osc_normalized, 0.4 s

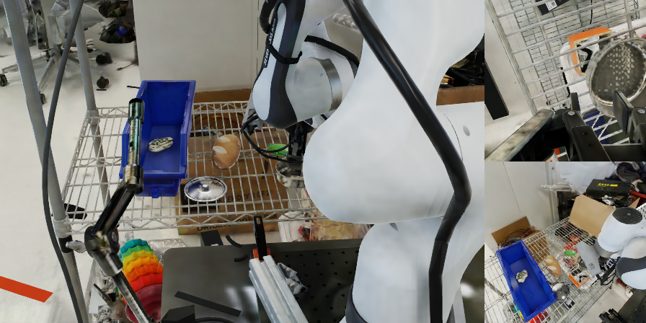R 539 54 75, 19 -4 -98, 96 -21 20, 36. Camera -456 200 713, 85 -3 -53, -3 -100 0

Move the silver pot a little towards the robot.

[0.000, 0.000, -0.002, 0.006, -0.003, -0.001, 0.19]
